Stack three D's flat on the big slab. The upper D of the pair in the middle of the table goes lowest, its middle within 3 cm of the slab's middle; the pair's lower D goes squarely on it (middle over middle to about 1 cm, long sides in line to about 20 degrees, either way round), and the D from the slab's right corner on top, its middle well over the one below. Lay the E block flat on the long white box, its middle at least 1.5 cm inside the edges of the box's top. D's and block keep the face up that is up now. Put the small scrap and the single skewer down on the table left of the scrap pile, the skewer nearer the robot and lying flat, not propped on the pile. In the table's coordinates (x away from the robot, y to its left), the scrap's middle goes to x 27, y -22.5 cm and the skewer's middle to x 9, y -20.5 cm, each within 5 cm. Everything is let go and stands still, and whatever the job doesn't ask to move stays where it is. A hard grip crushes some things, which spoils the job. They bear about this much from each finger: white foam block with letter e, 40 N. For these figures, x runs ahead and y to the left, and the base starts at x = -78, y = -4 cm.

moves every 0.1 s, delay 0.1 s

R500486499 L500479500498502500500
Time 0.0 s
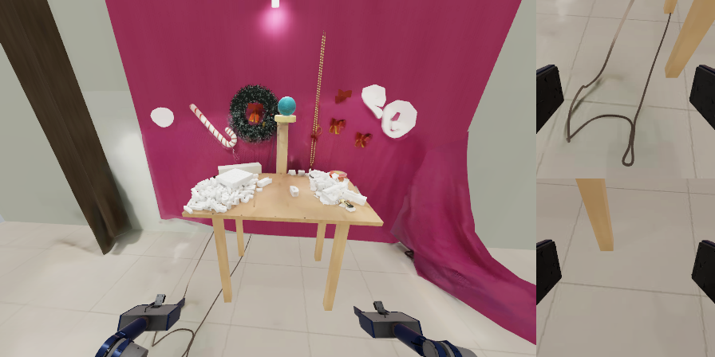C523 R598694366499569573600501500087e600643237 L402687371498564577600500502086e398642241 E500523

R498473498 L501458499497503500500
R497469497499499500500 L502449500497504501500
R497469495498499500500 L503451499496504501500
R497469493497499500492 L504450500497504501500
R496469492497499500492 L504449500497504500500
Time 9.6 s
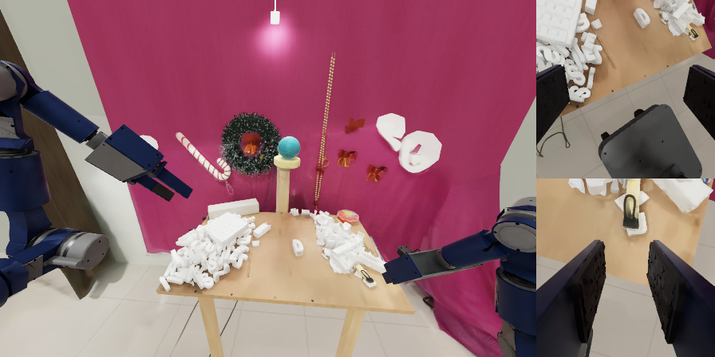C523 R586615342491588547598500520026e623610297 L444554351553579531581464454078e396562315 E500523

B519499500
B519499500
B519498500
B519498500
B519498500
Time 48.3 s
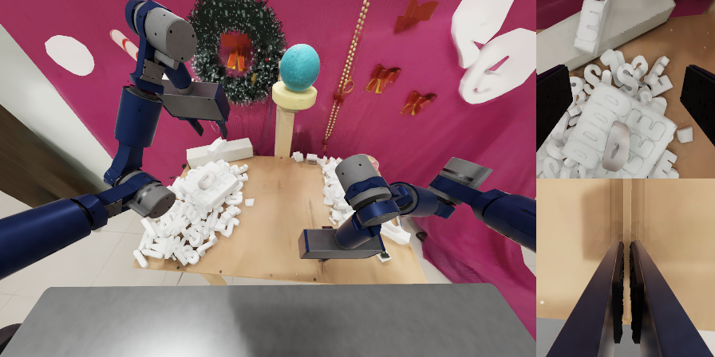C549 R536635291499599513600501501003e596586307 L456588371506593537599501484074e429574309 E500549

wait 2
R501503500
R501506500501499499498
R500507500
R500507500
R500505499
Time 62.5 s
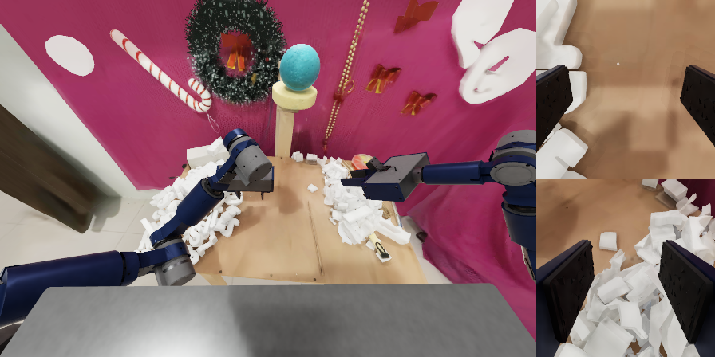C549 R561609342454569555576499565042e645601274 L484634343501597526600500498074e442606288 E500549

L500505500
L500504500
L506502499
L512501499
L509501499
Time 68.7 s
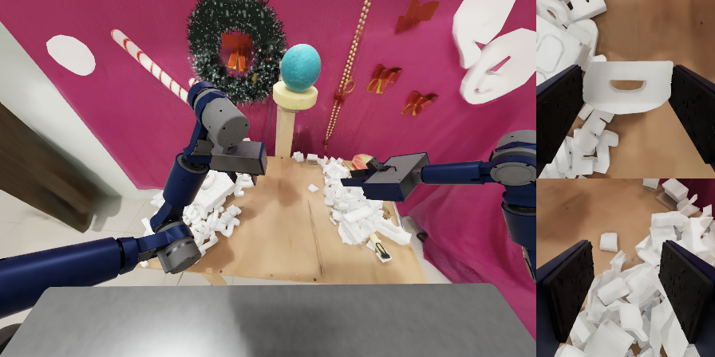C549 R561609342454569555576499565042e645601274 L482609342509596528598496483057e446596293 E500549

hold
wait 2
L498500502e497499502
L493501507501501500500e488500508
L486501513e475499514
L479500516502501500500e463497520
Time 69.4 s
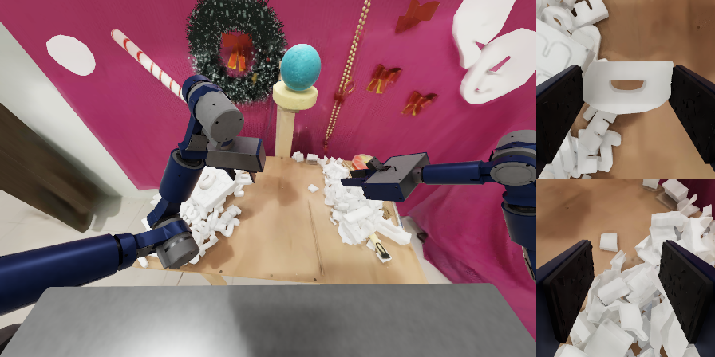C549 R561609342454569555576499565042e645601274 L479609344510595528598495482057e439593297 E500549

L472498518503501500500e453495522
L466497517e445491523
L462495514e441485521
L459493509e439481517
L458492504e441479512
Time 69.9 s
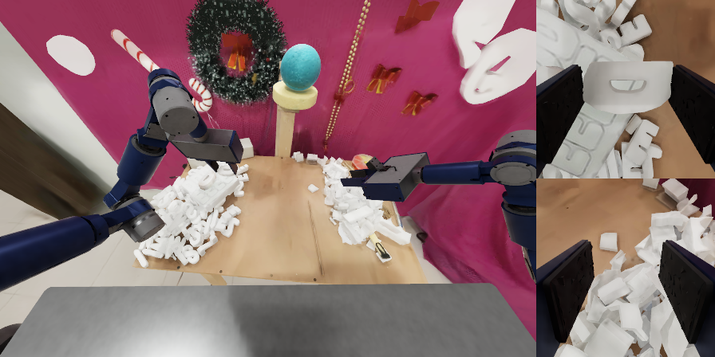C549 R561609342454569555576499565042e645601274 L464607351510595530598495481057e417589306 E500549

L461492500498499501500e447478508
L467493497497498501500e456478504
L474494496e466483501
L484496497e479490500
L494498498e492495500
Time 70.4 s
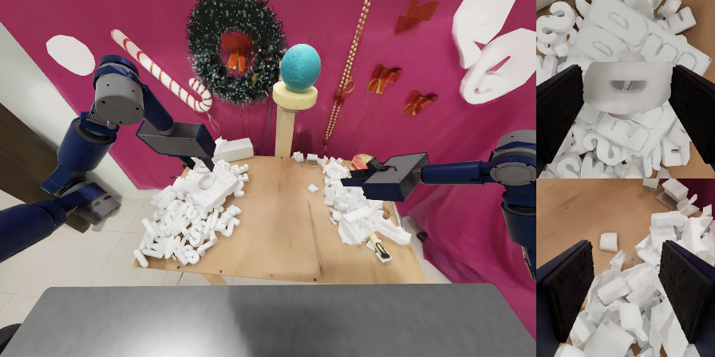C549 R561609342454569555576499565042e645601274 L447604350509596528598496483057e394580309 E500549

hold
hold
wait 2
L503504500499499500500
L506508499
L507510499
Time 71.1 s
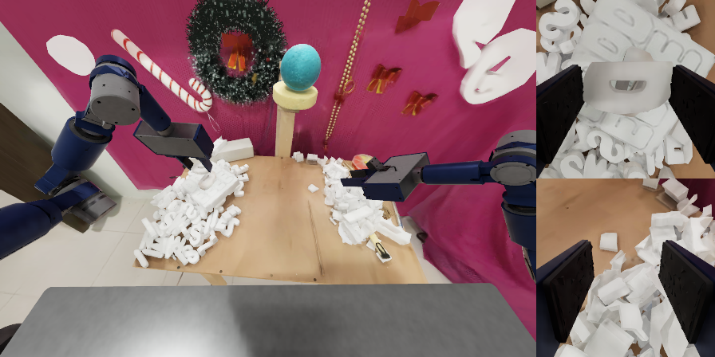C549 R561609342454569555576499565042e645601274 L447605349509596528599496484057e392580309 E500549

L506511499
L503512500
L501513500
L501509499e503509497
L500504499e504507498
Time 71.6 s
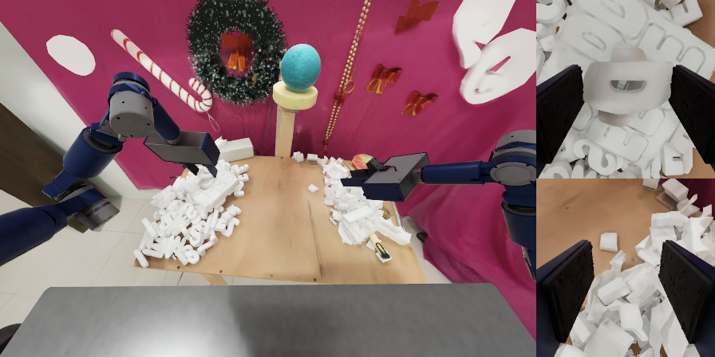C549 R561609342454569555576499565042e645601274 L449611349509596527599496484057e393583308 E500549

L501502500500500500514
L500501500500500500514
L500500500500500500506
hold
L500490500
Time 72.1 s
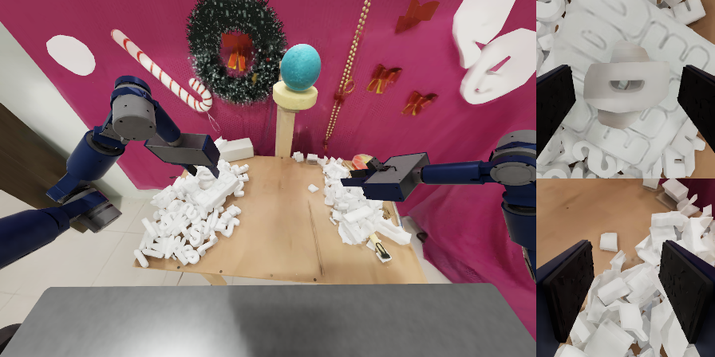C549 R561609342454569555576499565042e645601274 L449611349509596528599496484070e393584307 E500549

L500480500
L486466496507500498500
L472457491515499497500
L461461488514499498500
L457467486511499498500
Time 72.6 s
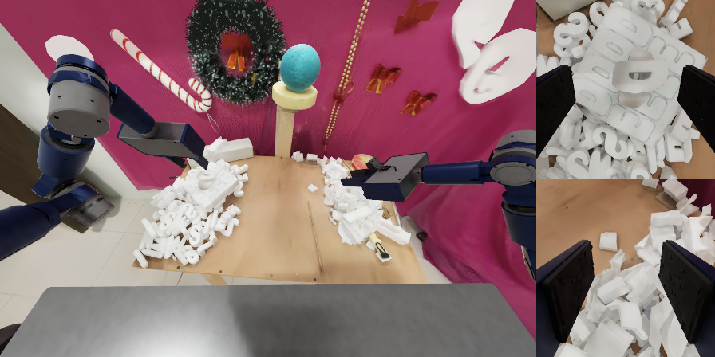C549 R561609342454569555576499565042e645601274 L442596346511591540599495484070e389581308 E500549

L474483492506499499500e486500495
L493496498e499502499
hold
hold
hold
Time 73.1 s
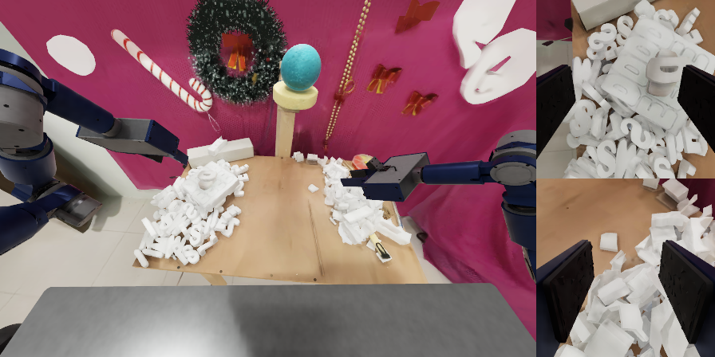C549 R561609342454569555576499565042e645601274 L433590344511588547599495485070e383580306 E500549

hold
hold
hold
hold
hold
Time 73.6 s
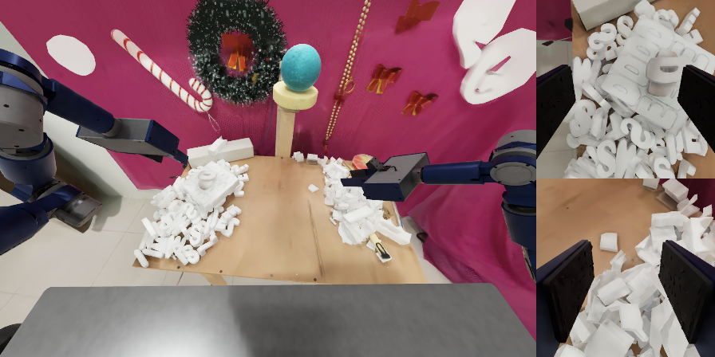C549 R561609342454569555576499565042e645601274 L433590344511588547599495485070e383580306 E500549

hold
hold
hold
hold
hold
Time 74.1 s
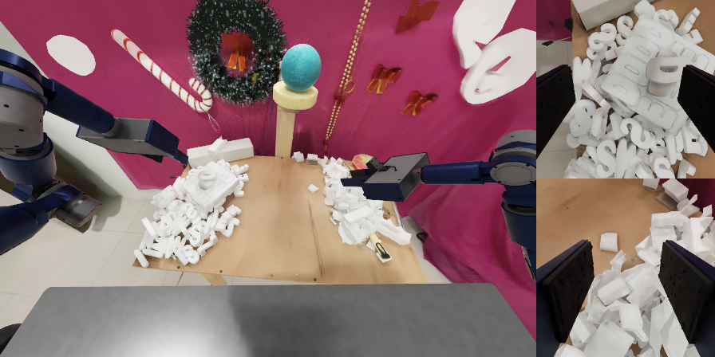C549 R561609342454569555576499565042e645601274 L433590344511588547599495485070e383580306 E500549

done
